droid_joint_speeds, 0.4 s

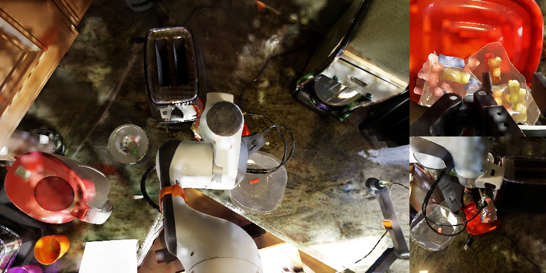R joints 8 3 -22 -136 5 142 -43, 498 -116 75, 3 2 -100, -43 90 0, 41. Camera 384 -60 996, 13 -4 -99, -25 -97 0

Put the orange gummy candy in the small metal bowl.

[-0.02, 0.00, 0.02, 0.00, -0.01, -0.01, 0.01, 0.54]
